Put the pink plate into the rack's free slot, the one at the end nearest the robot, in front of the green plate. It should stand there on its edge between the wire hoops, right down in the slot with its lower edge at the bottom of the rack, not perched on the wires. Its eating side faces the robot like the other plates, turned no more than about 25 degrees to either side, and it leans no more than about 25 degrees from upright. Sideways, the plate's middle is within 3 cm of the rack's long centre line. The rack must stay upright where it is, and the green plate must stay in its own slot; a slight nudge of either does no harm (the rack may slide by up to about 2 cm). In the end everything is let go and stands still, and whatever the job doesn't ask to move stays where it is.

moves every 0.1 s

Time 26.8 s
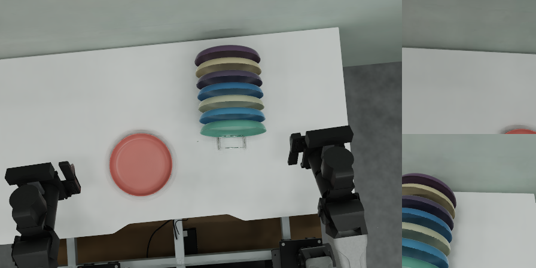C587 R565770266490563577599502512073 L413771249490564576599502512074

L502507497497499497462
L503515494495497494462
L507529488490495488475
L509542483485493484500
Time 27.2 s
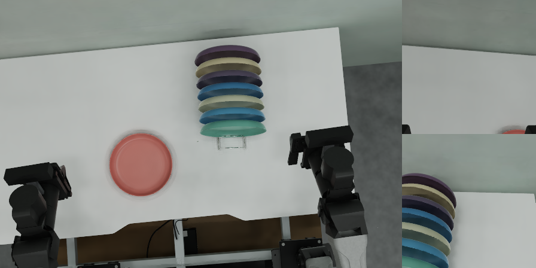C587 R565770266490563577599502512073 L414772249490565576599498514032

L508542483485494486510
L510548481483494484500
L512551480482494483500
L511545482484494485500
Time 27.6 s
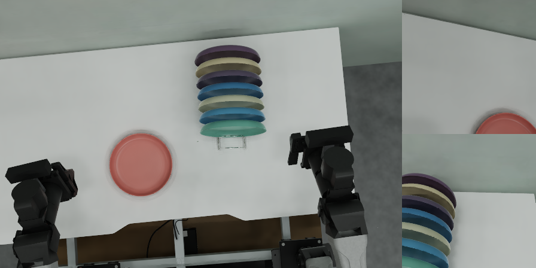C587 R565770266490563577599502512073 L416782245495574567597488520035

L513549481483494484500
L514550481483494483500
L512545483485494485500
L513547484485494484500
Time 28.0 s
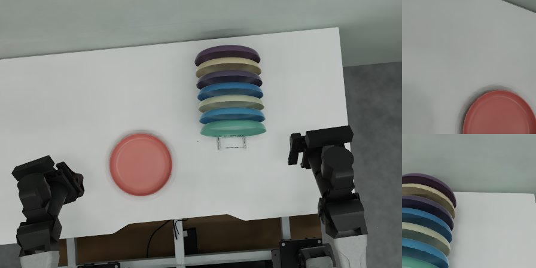C587 R565770266490563577599502512073 L419794241502583556594479528035

L515547486486493484500
L513544487487494485500
L514546488487493485500
L514546489488493484500
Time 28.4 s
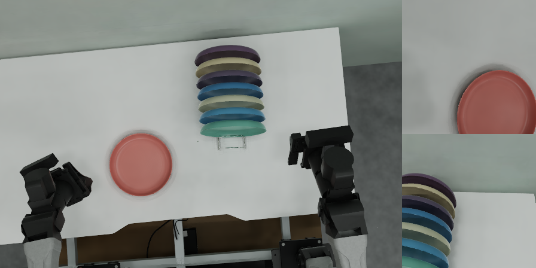C587 R565770266490563577599502512073 L422806238510588546589471536035

L514544490489493485500
L515546490488493485500
L516545492489493485500
L515543493490494486500
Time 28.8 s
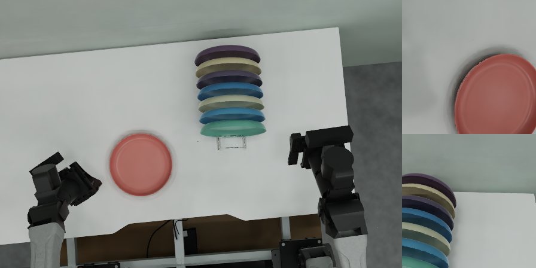C587 R565770266490563577599502512073 L426820235519591535582465545035

L511532494492495489500
L510526495494495490500
L509523496495495491500
L509524494495496492500
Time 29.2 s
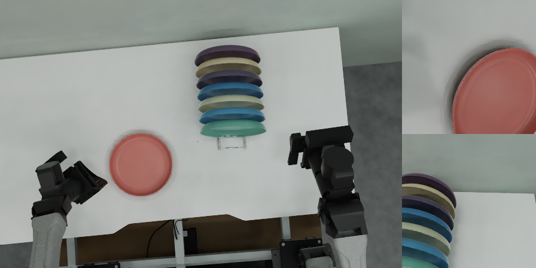C587 R565770266490563577599502512073 L429827235525591532578461550035

L508524492494496492500
L508520492494497493500
L506517493495497494500
L506516493495497495500
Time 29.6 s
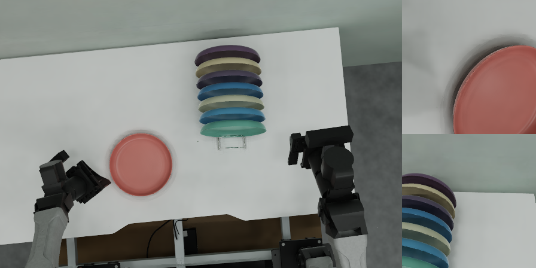C587 R565770266490563577599502512073 L430831234529591529575460552035

L506515491495497495500
L506516490494497495500
L506515490494497495500
L505513490495498495500
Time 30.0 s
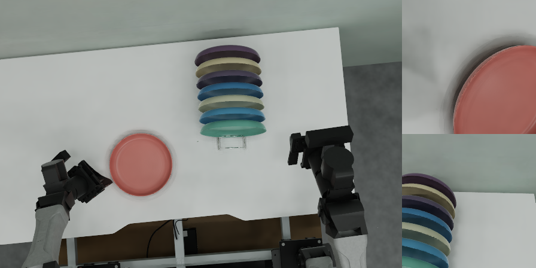C587 R565770266490563577599502512073 L431834234530591528574459554035

L504510490496498496500
L504508490496498497500
L504507491496499497500
L503507491496499497500
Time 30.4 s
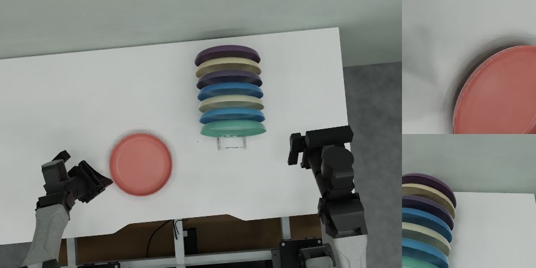C587 R565770266490563577599502512073 L431834234531591528573458554035

L503507490496499497500
L503506491496499498500
L502504493497499499500
L501501498
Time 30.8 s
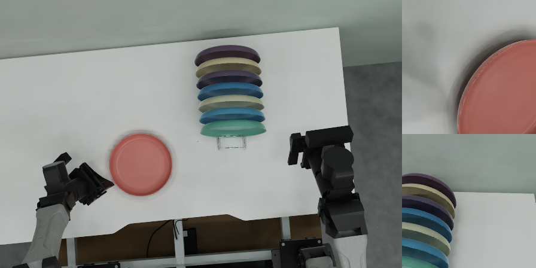C587 R565770266490563577599502512073 L432836232532591526572459556035

hold
hold
L505507500
L510515502
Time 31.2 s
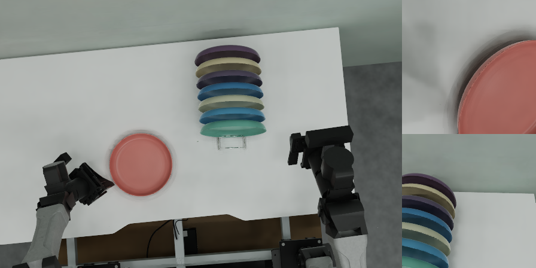C587 R565770266490563577599502512073 L432837232532591525571459557035

L511522504
L509523506
L505520510503500501500
L502513512504500502500
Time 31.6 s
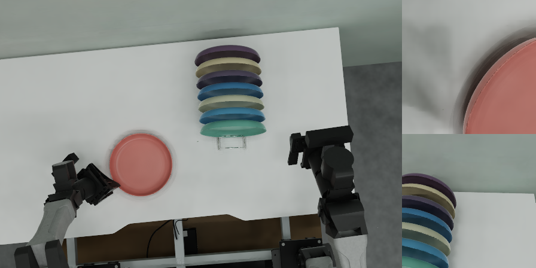C587 R565770266490563577599502512073 L435844231534591522570460559035

L501510512504500502500
L501509510504500502500
L501509508503500502500
L501510506503501502500
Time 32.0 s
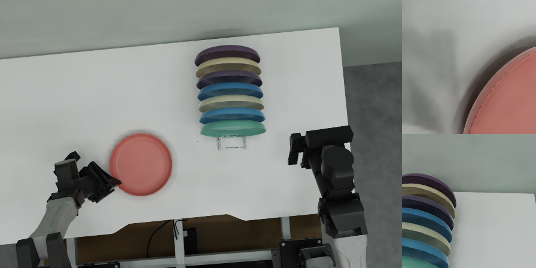C587 R565770266490563577599502512073 L435847233534591524570459558035

L501507506502501502500
L500508506502501502492
L500508506502501502492
L500506506502501502500
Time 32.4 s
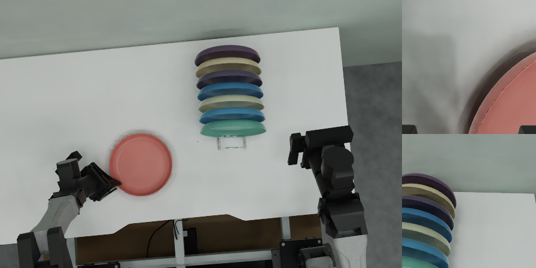C587 R565770266490563577599502512073 L436850233534591524570459558025

L500503505503501502505
L500500505503501502500
L500500505502500502500
L500500504
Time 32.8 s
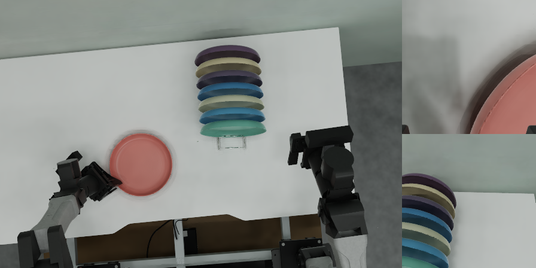C587 R565770266490563577599502512073 L436850233534591524570459558027

L499500504
L499500504
L498500503
L499500502
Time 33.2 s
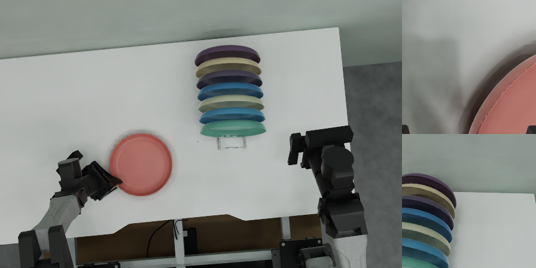C587 R565770266490563577599502512073 L436851234533591525571459557027

L499499502
hold
hold
hold
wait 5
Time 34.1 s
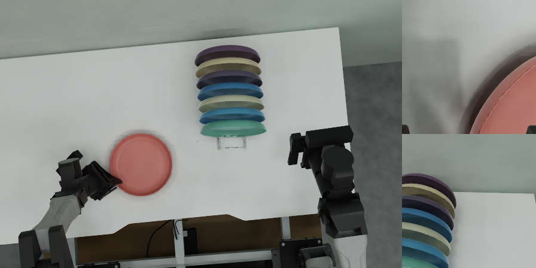C587 R565770266490563577599502512073 L436851234532591525571459558027

L500499501501501500473
L500499501501501500473
L500499501501500500487
hold
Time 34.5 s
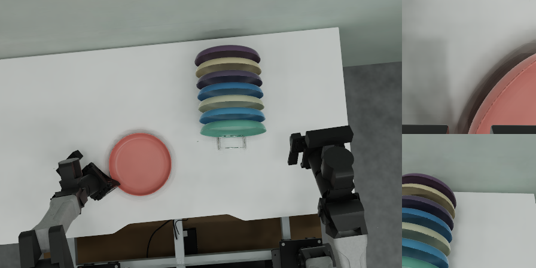C587 R565770266490563577599502512073 L436851234532591525571459557003

hold
hold
L501491500502502501497
L503483499504504503497
L507473498507508506497
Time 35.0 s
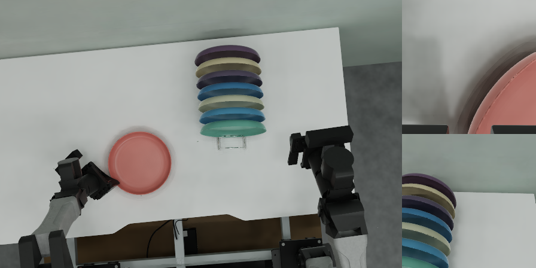C587 R565770266490563577599502512073 L436847235530591528573459555003

L511468495509511508497
L515467492509514511497
L516469491509515513497
L516472492509515514497
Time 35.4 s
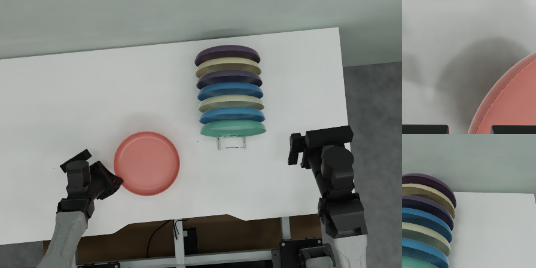C587 R565770266490563577599502512073 L442834237526588539584459536003

L515474493509515515497
L514477495508514515497
L514477498509514516497
L514475503511514516497
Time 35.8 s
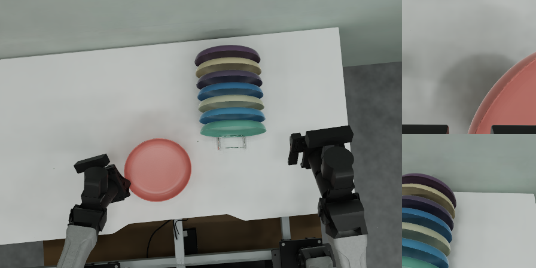C587 R565770266490563577599502512073 L448826236521586546593468517003

L514472508513514516497
L515471511514514516497
L515471512514514516497
L516472512514514517497
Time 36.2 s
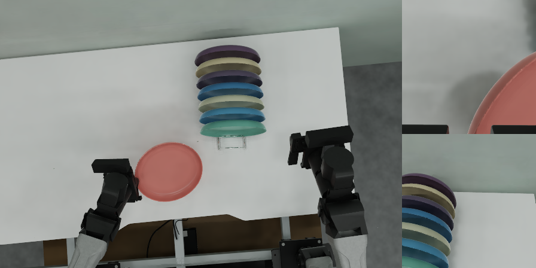C587 R565770266490563577599502512073 L456817238518581555598480496003

L516472512515514517497
L516472514515514517497
L516471515516514516497
L517470517516514516497
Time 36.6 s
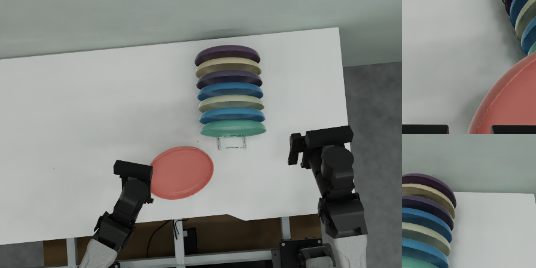C587 R565770266490563577599502512073 L463809241518575564597496478003

L519470518516514516497
L521470520517514516497
L522471521517514517497
L524475522517514517497
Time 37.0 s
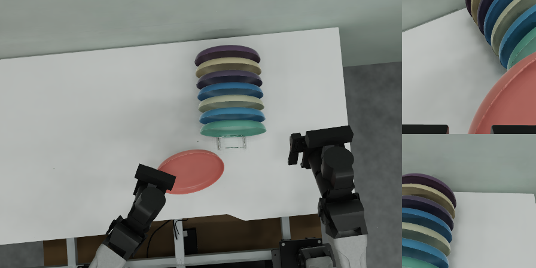C587 R565770266490563577599502512073 L471799244520566572592514462003

L526476524517514517497
L528474526517514516497
L530472528518514516497
L532472529518514515497
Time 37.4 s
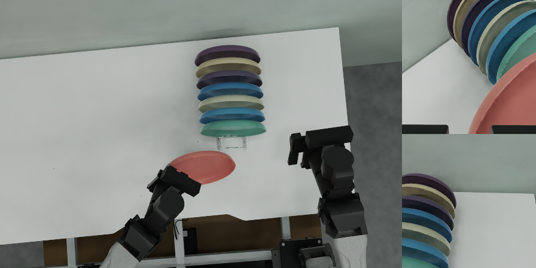C587 R565770266490563577599502512073 L480793250523558578581533451003

L530474527517513514497
L525480523514511512497
L520484521512508510497
L518487519510506508498
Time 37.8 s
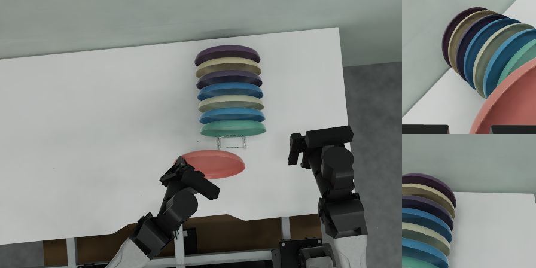C587 R565770266490563577599502512073 L488787255527551582570547447003

L517489518509505506498
L516490516508504505498
L514492514507503504498
L513493513506503503498
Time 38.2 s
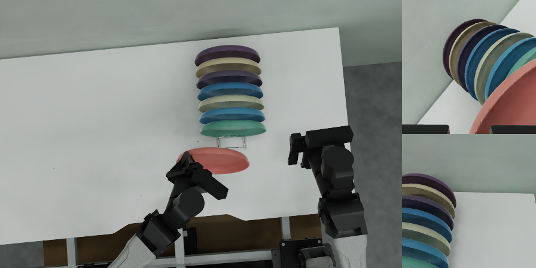C587 R565770266490563577599502512073 L491785257529548583565553446003

L512493513505503503498
L512494512505502502498
L513494512505502502498
L511496510504502502498
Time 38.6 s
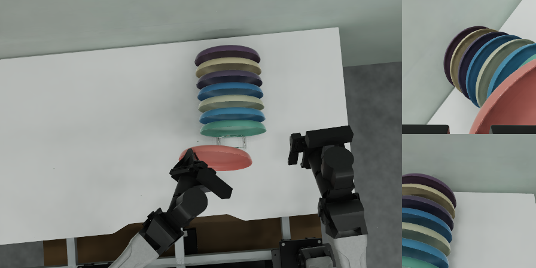C587 R565770266490563577599502512073 L494784259530546583563556446003

L508497509503501502498
L506498508
L505499507
L504500506
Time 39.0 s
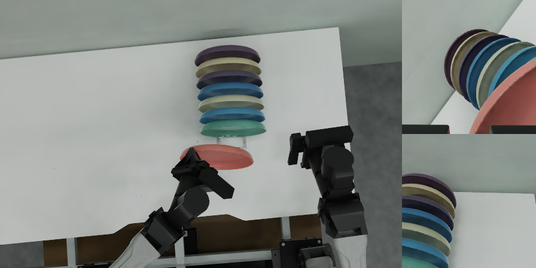C587 R565770266490563577599502512073 L494783260530546584562557446003

L504501506
L504500505
L503498504
L502497502
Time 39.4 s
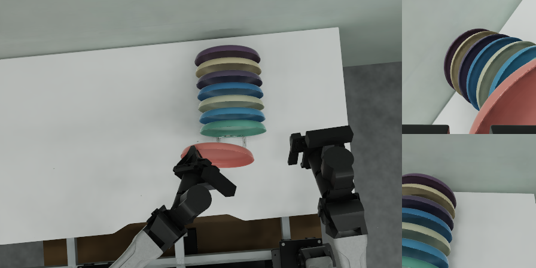C587 R565770266490563577599502512073 L495784261530546584561558447003

L501497501
hold
hold
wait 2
L508500505504499500498
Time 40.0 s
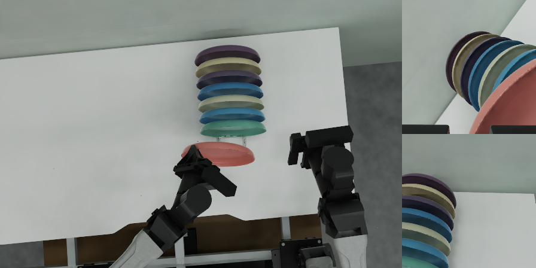C587 R565770266490563577599502512073 L496783261530544585562559448003

L516500510509497500498
L522500514512496500498
L523499515514495500498
L519495516516494500498
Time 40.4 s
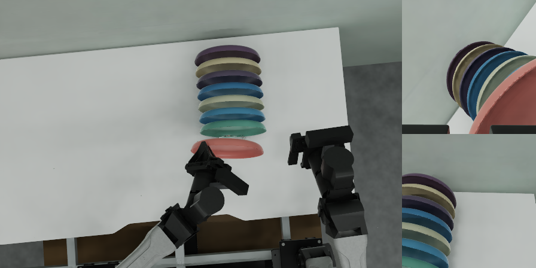C587 R565770266490563577599502512073 L503786264528537589561564454003

L516490517517493499498
L514487516513494498498
L512488514509496498498
L507492510505497498498
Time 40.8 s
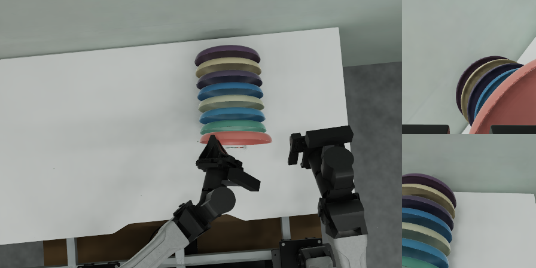C587 R565770266490563577599502512073 L508784268524526593563569465003

L502499506503498498498
L499508502
L499514501
L498520500
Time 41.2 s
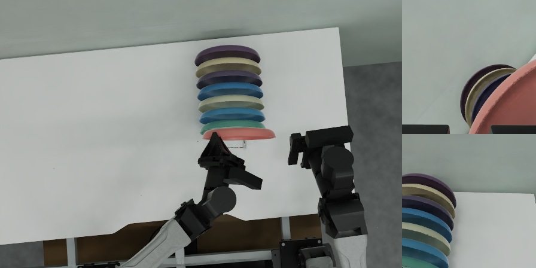C587 R565770266490563577599502512073 L510783269524522595566568467003

L497525499
L496533497498500503498
L496538496498500503498
L496545494
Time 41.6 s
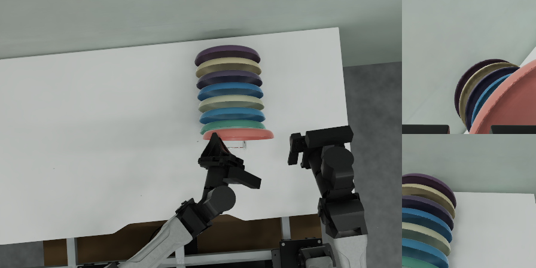C587 R565770266490563577599502512073 L509790269524523594566568467003

L497549492
L497542492
L496541495
L495536498
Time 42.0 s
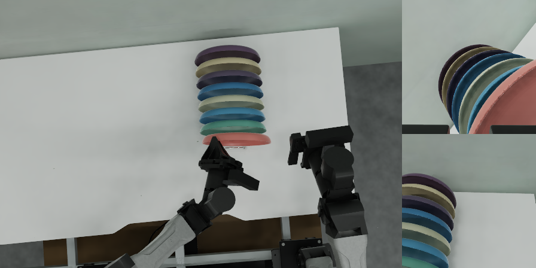C587 R565770266490563577599502512073 L510801267524524594564569466003

L496529499
L496525499
L495519499
L494518499
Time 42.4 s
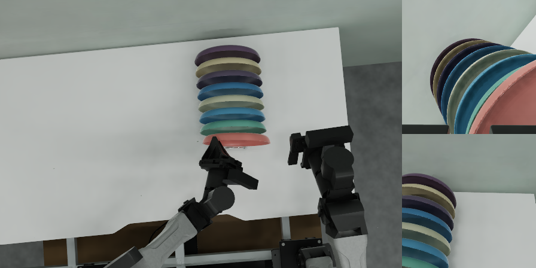C587 R565770266490563577599502512073 L510807268524523594565569467003

L494517499498499500498
L494519499
L493520499
L493521499
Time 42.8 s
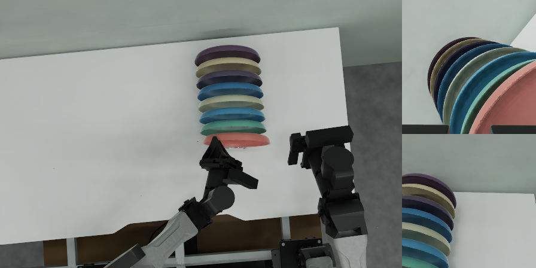C587 R565770266490563577599502512073 L510809268524523594565569467003

L493521498
L494519498
L493517498
L493514498
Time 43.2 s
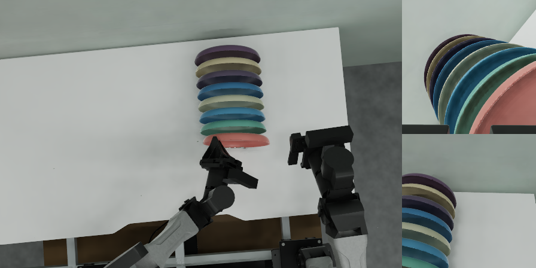C587 R565770266490563577599502512073 L510811268524523594565569467003

L493512498
L494512497
L493513498
L495511498
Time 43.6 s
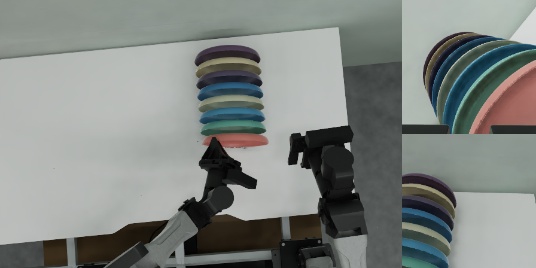C587 R565770266490563577599502512073 L510812267524524594565569467003

L497508498
L498505499
L498505499
L499504499
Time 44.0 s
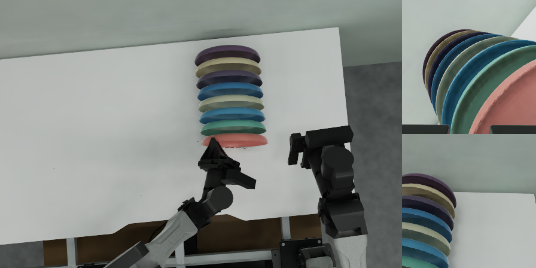C587 R565770266490563577599502512073 L509813267523524594565568467003

L499504499
L500504499
L500504499
L500503499
L500503499
L499503499
L499503499
L499503499
L499503499
L499502499
L499502499
L499502499
L500502499
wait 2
L500501500499501501520
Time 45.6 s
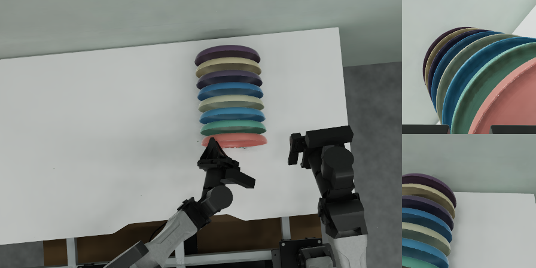C587 R565770266490563577599502512073 L509813267523524594565568467003

L500501500499501501520
L500501500499501501518
L501497501
L501494502
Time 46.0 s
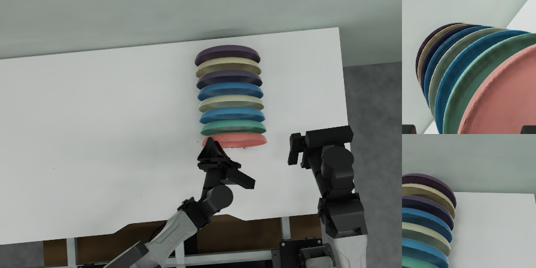C587 R565770266490563577599502512073 L509815267524527593563569464023

L501494502502499498500
L501494502502499498500
L499492495
L498490488
L492485475502499498500
L490476467503499497500
L494470469504499495500
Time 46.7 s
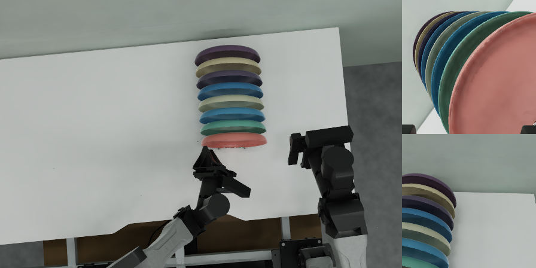C587 R565770266490563577599502512073 L505816259524530593560570462023

L495467476504498494500
L493470482504497495500
L489476484503497497500
L490480484502498498500
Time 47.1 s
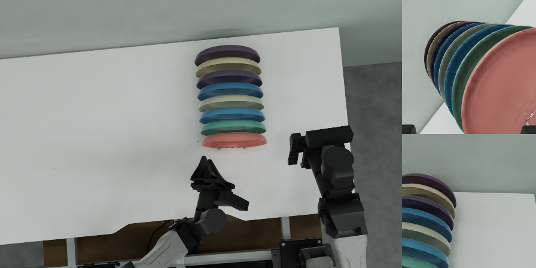C587 R565770266490563577599502512073 L504810253525527593563569464023

L492483486502498498500
L493484488501498498500
L494485490501498498500
L494485491
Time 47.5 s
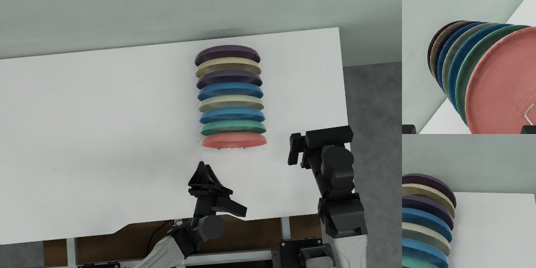C587 R565770266490563577599502512073 L502809250524527593563569464023

L494485491
L493486490
L495487492
L496488495
